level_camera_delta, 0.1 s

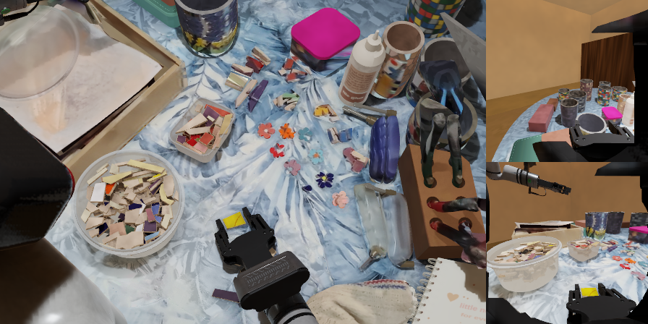R -13 944 315, -40 39 83, 90 0 44, 41. L -205 718 644, 82 27 51, 53 -1 -85, 62. Camera 959, 0 91 41, 100 0 0

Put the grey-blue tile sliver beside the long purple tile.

R502496498500500500499
